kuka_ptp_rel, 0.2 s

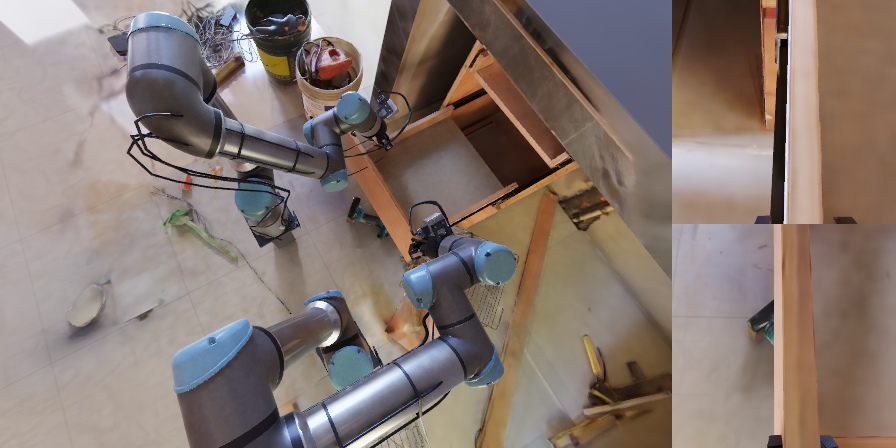R joints 82 -113 126 -103 -68 84, 345 -87 524, 6 37 -93, 100 -5 4, 18. L joints 68 -97 139 -162 -81 -199, 488 267 443, 51 -4 -86, -2 -100 3, 34. Camera 44 -105 1309, 15 22 -96, 85 -52 1

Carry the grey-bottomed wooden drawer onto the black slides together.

R: GRIP(0.4)
L: GRIP(0.0)
